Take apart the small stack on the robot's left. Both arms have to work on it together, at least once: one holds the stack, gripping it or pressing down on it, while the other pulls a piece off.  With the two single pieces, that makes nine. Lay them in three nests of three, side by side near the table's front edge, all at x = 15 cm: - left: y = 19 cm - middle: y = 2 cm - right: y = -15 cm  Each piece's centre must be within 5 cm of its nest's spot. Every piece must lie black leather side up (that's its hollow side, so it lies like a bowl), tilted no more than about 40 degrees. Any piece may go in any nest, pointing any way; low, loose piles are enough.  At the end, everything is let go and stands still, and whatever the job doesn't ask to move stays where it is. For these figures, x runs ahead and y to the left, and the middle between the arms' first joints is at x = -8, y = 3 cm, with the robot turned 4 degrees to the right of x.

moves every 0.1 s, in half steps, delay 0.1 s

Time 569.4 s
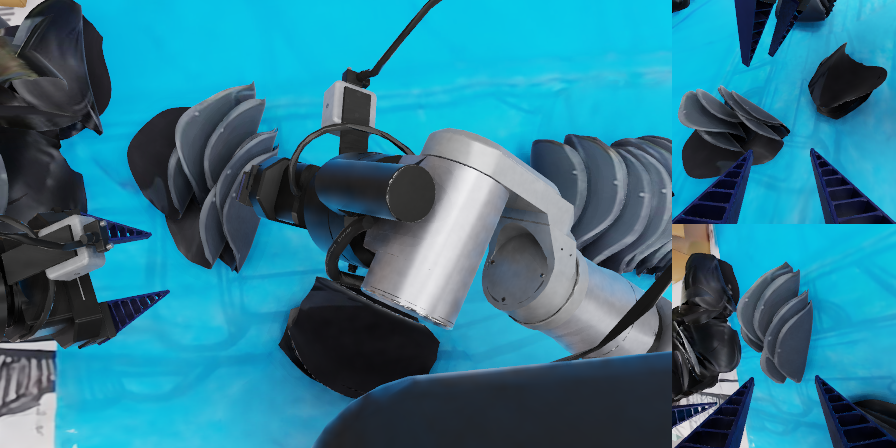C573 R483671307455580539584553489064e569644263 L456671291569564533539505408059e391582221

R489502504488510498500 L489502545479472495500
R490504502488510500500 L495506544479472495500
R488502500488510500500e494478525 L499510544481472495500
R490502500490510500500e503470533 L503512545481472495500
R493500505492508499500 L503512545479472495500
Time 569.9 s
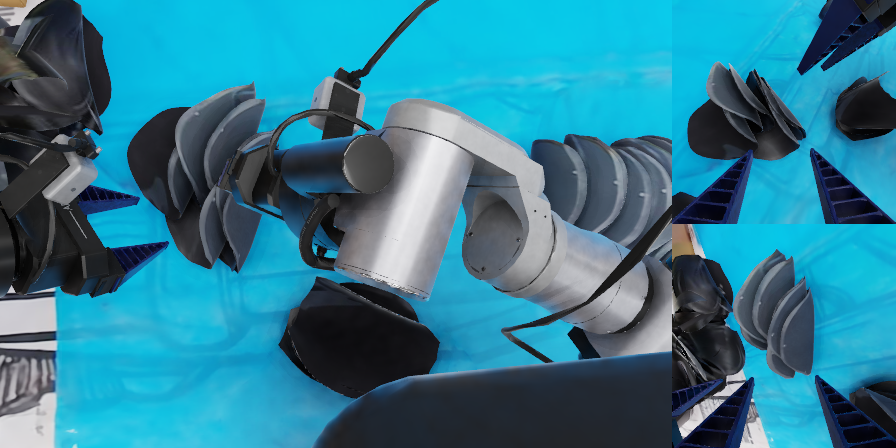C573 R479671307458584535582551476064e567638269 L455673302563568538562485423059e392584228

R494504501492506499500 L503512547479472495500
R494502501494504499500 L503512547479472495500
Re513476522 L503512545479472495500
Re520472525 L503512543480474497500
R506502503 L502508529488484498500
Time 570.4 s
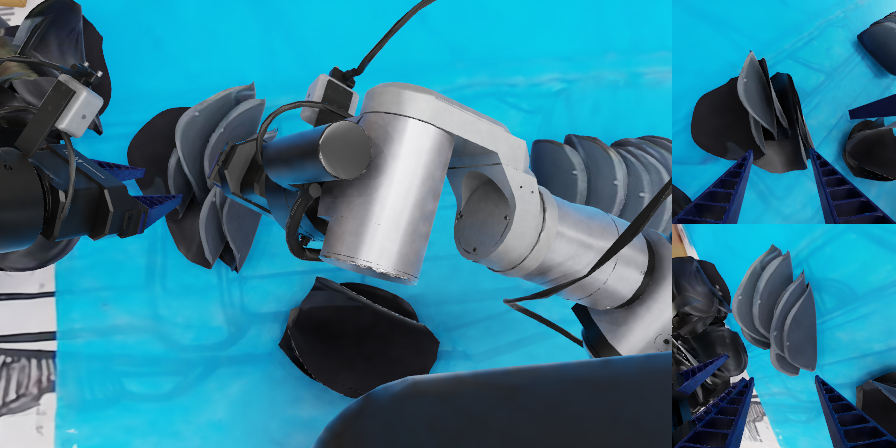C573 R478672307459585533582550471064e566634273 L456677313557573539578467447059e396585237

L500506524490486498500
L500508524488484496500
Re510486512 L503506523490486496500
Re512484514 L501506516490488498500
L502504514492490499500
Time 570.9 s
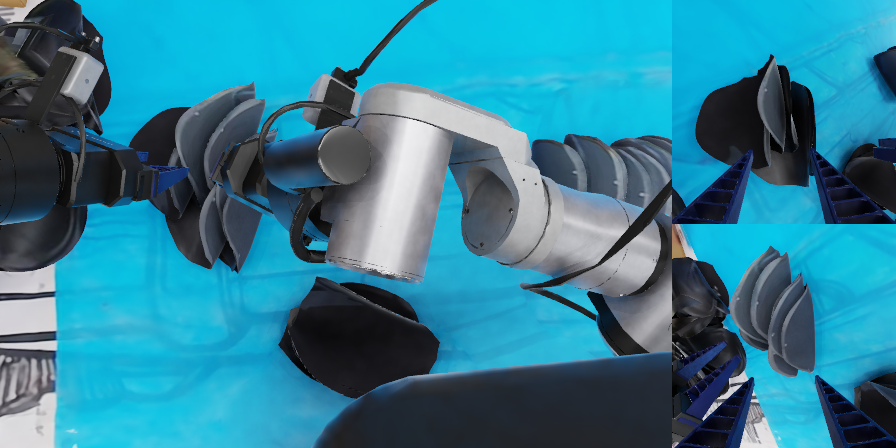C573 R479672307460586532582550471064e568632275 L456678319553575539583461461059e399586243

L502504514492492499500
L500506514492492499500
L502504514492492497500
L502502510494492497500
Re505490507 L501502506
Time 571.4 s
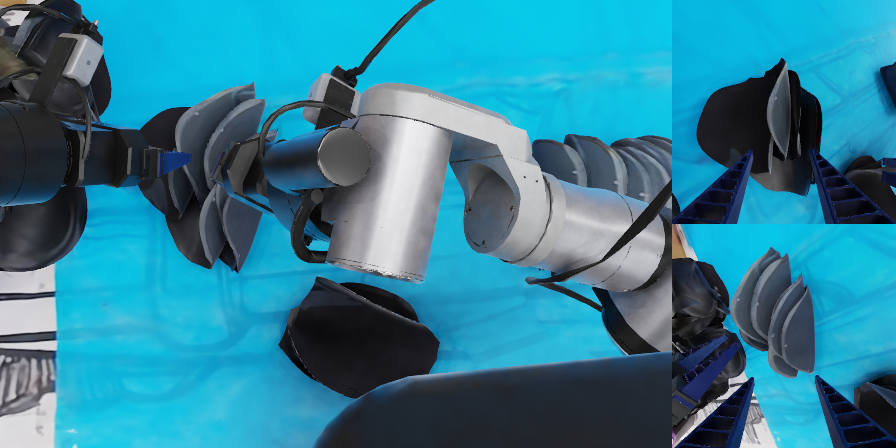C573 R479672307460586532582550471064e569631276 L456679322552577538585457470059e401586247

Re505490507
hold
hold
hold
L513518508
L526536516500496500500
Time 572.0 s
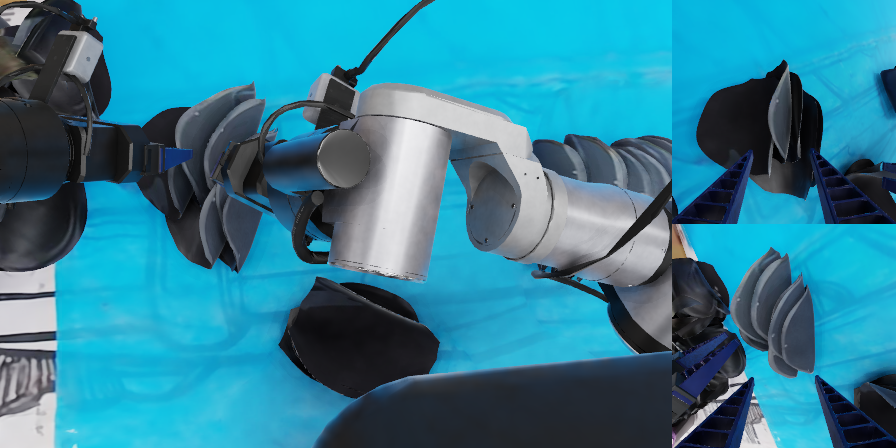C573 R479672307460586532582550471064e569630277 L457680323552576539585457470059e402587249

L532548517
L527548518
L522540518
L516530515
L509514509500500500460
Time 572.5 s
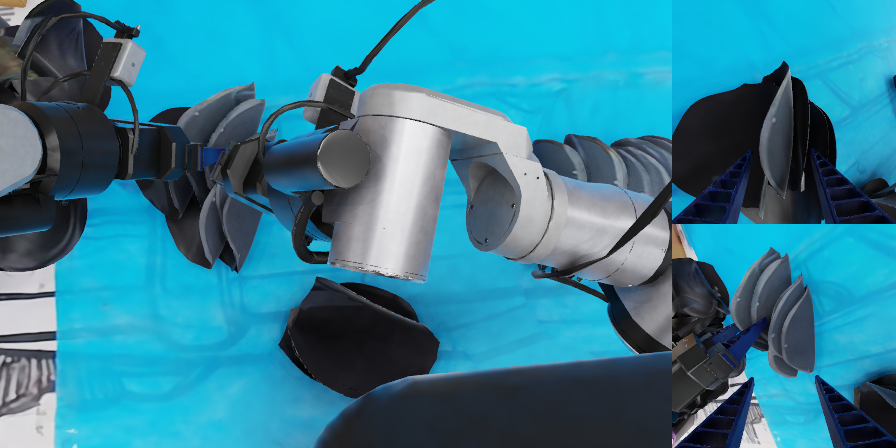C573 R479672307460586532582550471064e569630277 L464691327551577539586457472059e407593255

L503504505500500500460
L500500502500500500460
L498502500500500500473
L494504497500500502483
L494504497500498502484
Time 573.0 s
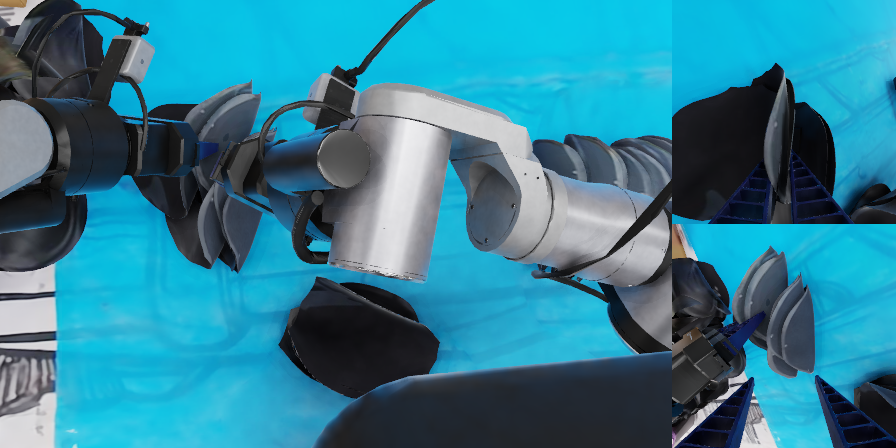C573 R479672307460586532582550471064e569630277 L465690328551576539586457471016e408594256

L496504497500498500484
L490486498
L484470500
L477452503
L475442502
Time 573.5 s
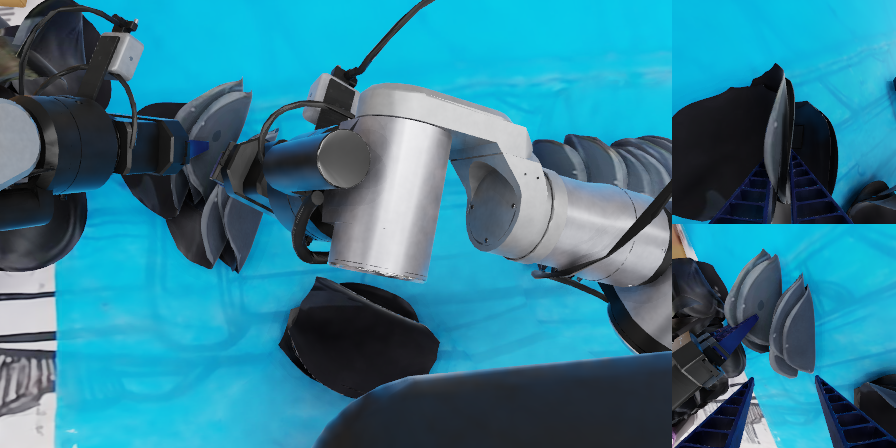C573 R479672307460586532582550471064e569630277 L461686328551577539586458472016e406591253

L466444499
L462448494
L459452492
L459450492
L459450492
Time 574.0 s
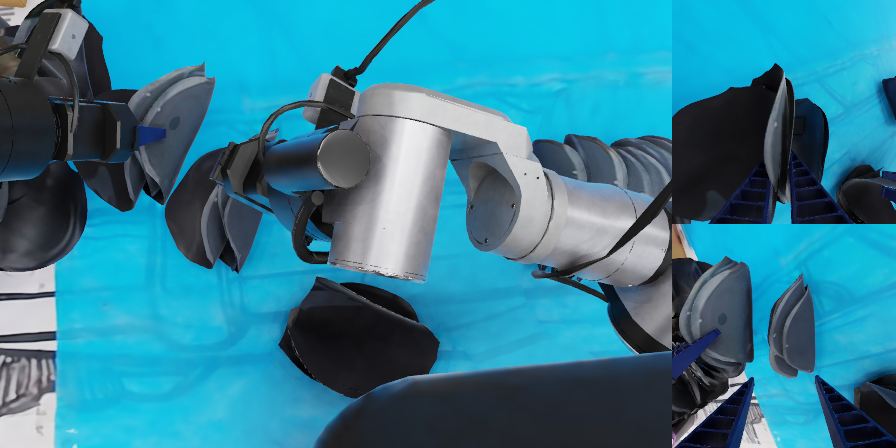C573 R479672307460586532582550471064e569630277 L451674326551577539586457472016e401584247

L458452494
L458452494
L457452493
L474470498
L493486503
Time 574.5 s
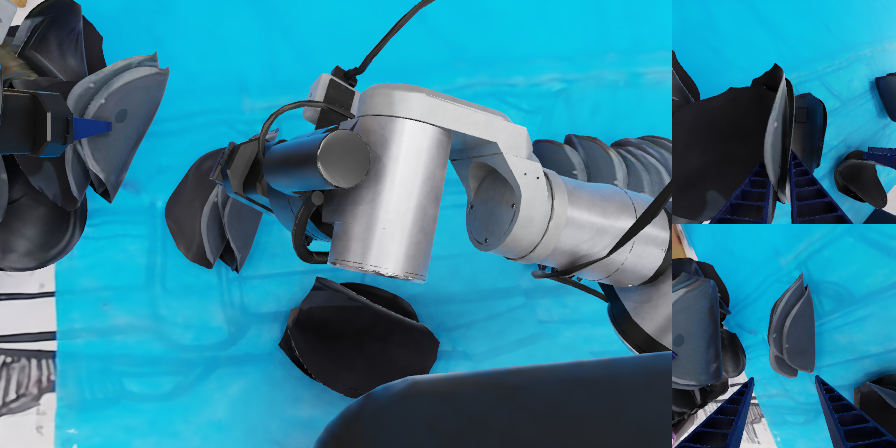C573 R479672307460586532582550471064e569630277 L441664324550577539586458472016e398580240

L502494502
L502494502
L504496503
L502496502
L502496502
L502496502
L502496502
L502496502
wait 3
R491520509
R481540517500496500500
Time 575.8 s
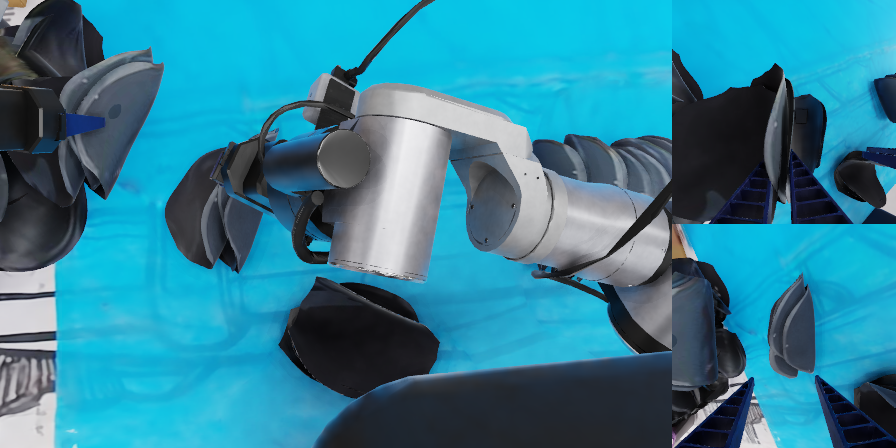C573 R478673308459585533582550472064e569630276 L441664324551577539586457472016e397580240

R479558521498494500500
R478564523498496500500
R479562521
R477560519
R481550515
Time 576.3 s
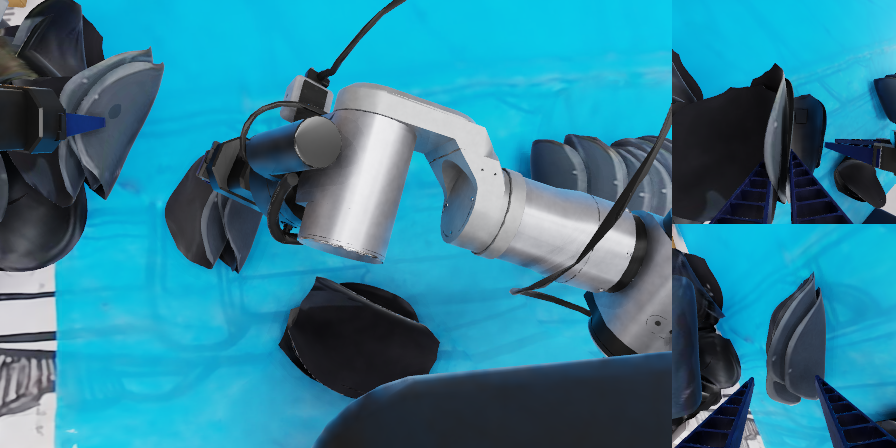C573 R471687314457585531582551475064e565632275 L441664324551577539586457472016e397580240

R486542512e483494503
R493522507500500500460e493490507
R499508504500500498460
R502504502500500498460
R500502500500500500467
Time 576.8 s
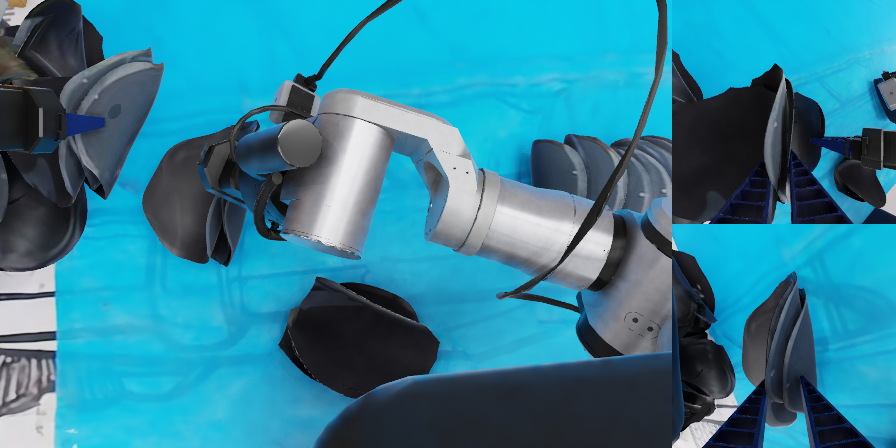C573 R470692315458585531583550475023e562631275 L441664324551577539586457472016e397580240

R498502498498500500478
R498500498498500500492
R500500500500500500492
R498500500500500500492
R509480497
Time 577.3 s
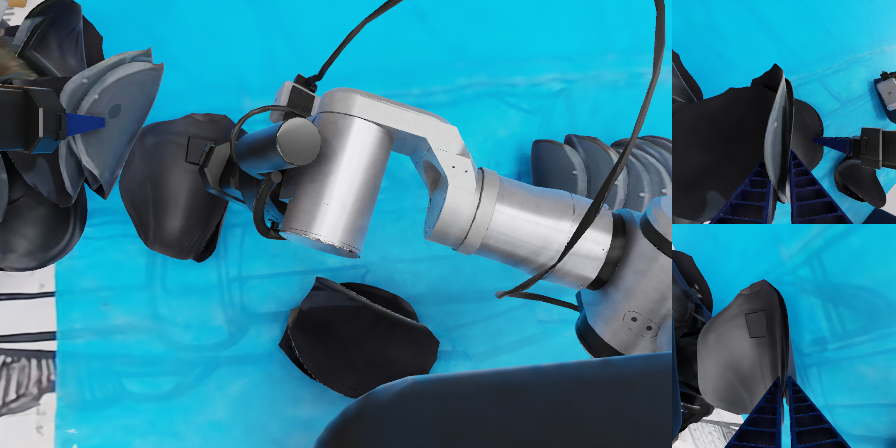C573 R470692315458586530583550474009e563631276 L441664324551577539586457472016e397580240

R519462495
R529444498
R533438497
R535434499
R533434497
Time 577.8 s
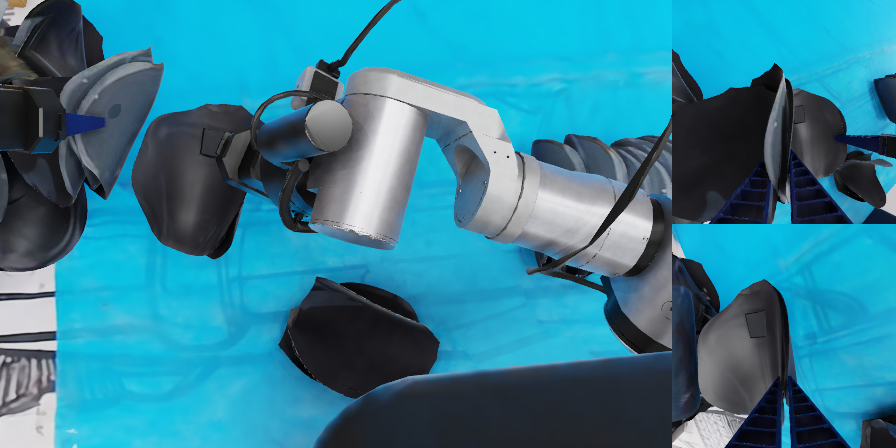C573 R477680314459586530583549474009e569628278 L441664324551577539586457472016e397580240

R535434497
R535434499
R518460501
R504484503
hold
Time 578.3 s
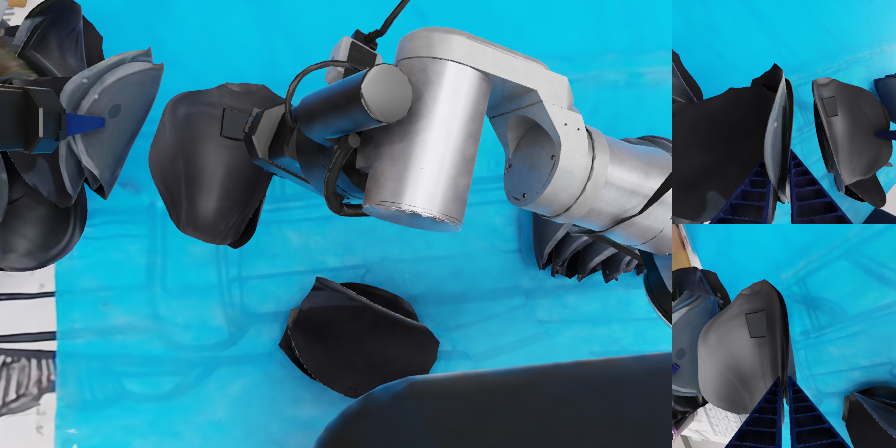C573 R484669313458586530583549474009e577624280 L441664324551577539586457472016e397580239

hold
R523496495502494502493 L500500484506508503490
R548494491502488502493 L501502468511516506490
R564494490500486502493 L498508449515524508490
R563490487499484504493 L497510441519528509490
R564490490499484504493 L498508437519528507490
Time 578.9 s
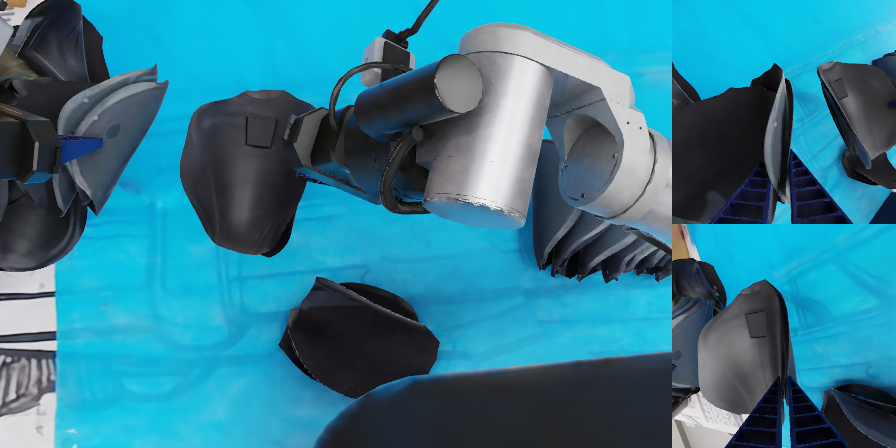C573 R495667311454585526585551483009e588623277 L441664316553575540582467453016e395578233

R564490490501486504493 L500508435519528507490
R564490490501486504493 L500508437521528509490
R565492486499486504493 L498508435519528509490
R565494488499486504493 L500508435519528507490
R565498486500486502493e553498460 L500510437519526507490
